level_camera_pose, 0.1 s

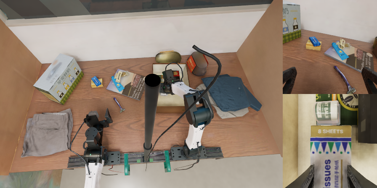R 144 950 542, -11 90 42, 99 12 0, 42. L -253 835 328, -7 16 98, 98 -19 10, 94. Camera 1007, -1 88 47, 100 2 0
R536738385489590542599512500042 L437709332493516598598481510094

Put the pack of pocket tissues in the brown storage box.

R535739387490590543599512499038
